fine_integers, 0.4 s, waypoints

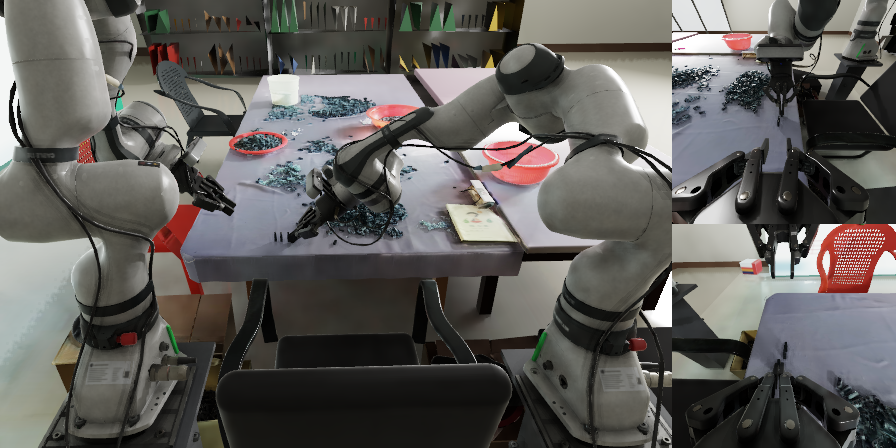R 467 156 17, -5 75 -66, 100 6 -1, 5. L 462 316 109, 4 -77 -64, -100 -5 0, 33. Camera -621 18 680, 87 2 -50, 2 -100 0
46694,15624,1693,-16592,-17617,-7371,540,46178,31567,10856,17452,-16626,8200,3280

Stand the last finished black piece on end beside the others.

47308,16348,1082,-16501,-17399,-7619,48,46175,31589,10832,17446,-16629,8193,3237
